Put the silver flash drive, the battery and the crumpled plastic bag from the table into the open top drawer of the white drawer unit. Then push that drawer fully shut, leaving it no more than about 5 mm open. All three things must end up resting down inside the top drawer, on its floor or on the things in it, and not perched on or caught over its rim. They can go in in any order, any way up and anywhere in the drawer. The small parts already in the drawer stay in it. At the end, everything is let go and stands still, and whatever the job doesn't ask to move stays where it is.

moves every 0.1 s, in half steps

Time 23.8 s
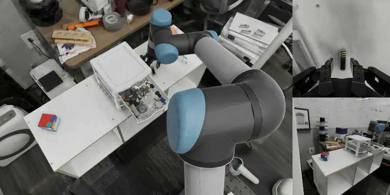C563 R508703396493600499596507526036

R503542495497504507500
R505536495497502505500
R503528495
R503524495
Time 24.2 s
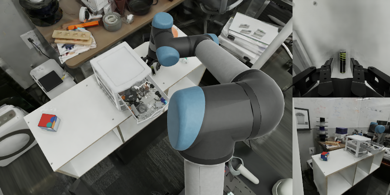C563 R508706395491600498596509526036

R504518497
R504516497
R504514497498502502464
R504512497498502502464
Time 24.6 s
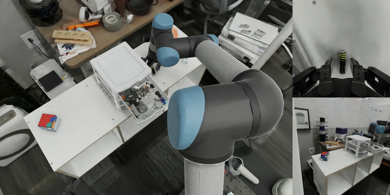C563 R508707395490600498596510526036

R504512497498502500464
R504510497
R504510497498500500478
R504506497498500500487
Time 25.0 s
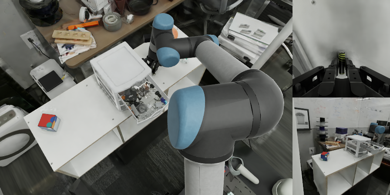C563 R508707395490599498596510525013

R504506497498500500487
R503506495498500500487
R501506496
R501506496
R501506496
R501506496
R501494496
R501482496
R501470496
R502460498
R502450502
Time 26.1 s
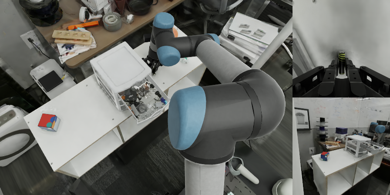C563 R508706394490599496596511525013

R501456504
R501464504
R501474504
R501480504
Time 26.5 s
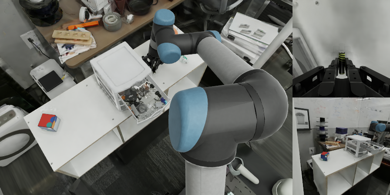C563 R508703394490599496596511525013

R501484504
R501486504
R501488504
R501490504
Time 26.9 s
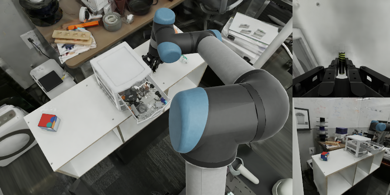C563 R508701394490599496596511525013

R500494502
hold
hold
hold
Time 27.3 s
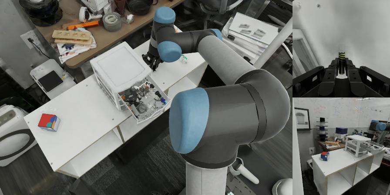C563 R508700395490599497596511525013

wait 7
R501474496
R507402482
R515310457
R522230429
R521264435
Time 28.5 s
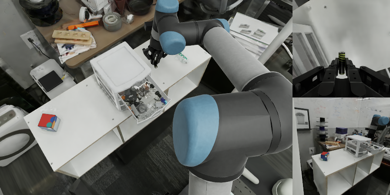C563 R510683391490599496596511525013

R522258421
R519300427
R514354445
R509404462
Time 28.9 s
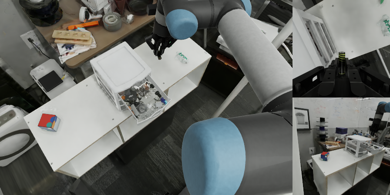C563 R512658382490599496596511525013

R506446479
R504470489
R501484496
R502490500
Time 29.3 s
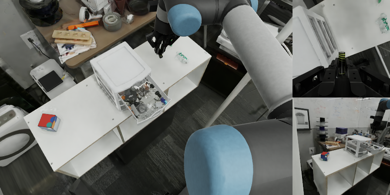C563 R512654380490599496596511525013

R500492500
R500496502
hold
hold
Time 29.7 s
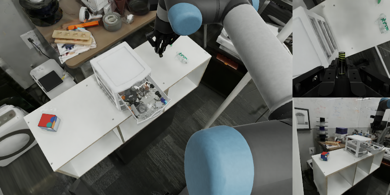C563 R512653380490599497596511525013

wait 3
R486506480502496498490
R452514425503484495490
R410528350504466491490
R379544272506450487490
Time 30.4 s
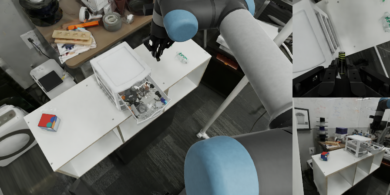C563 R508654373492600498595509531013

R397540299504456489490
R401550266506450487490
R419554265506450487490
R440544316504460491490
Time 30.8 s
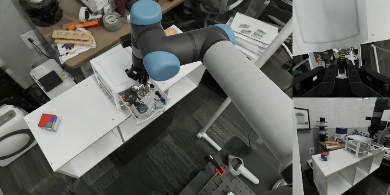C563 R496659350497600499588504547013

R458540345503468491490
R476528399501480496490
R486518435500488498490
R491512463500492498490
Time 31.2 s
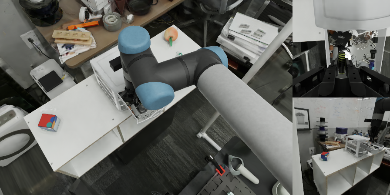C563 R492663333500600500581500558013

R496508478
R498506486
R498504490
R499504494
